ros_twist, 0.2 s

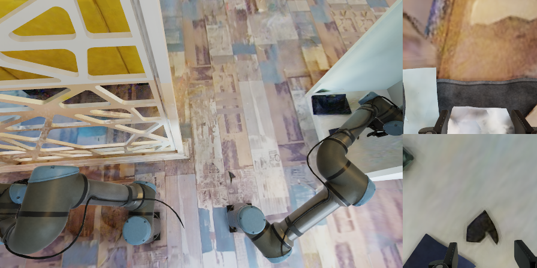R 400 -1014 119, 0 0 -100, -71 -71 0, 62. L 201 826 59, 0 0 -100, -97 -26 0, 70. Camera 60 3 1210, 34 -7 -94, -9 -100 4

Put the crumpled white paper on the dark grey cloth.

right_twist: {linear: {x: 0.000, y: 0.000, z: 0.000}, angular: {x: 0.00, y: 0.00, z: 0.00}}
right_gripper: {position: 0.062}
left_twist: {linear: {x: 0.002, y: -0.002, z: -0.001}, angular: {x: -0.01, y: 0.00, z: 0.00}}
left_gripper: {position: 0.030}
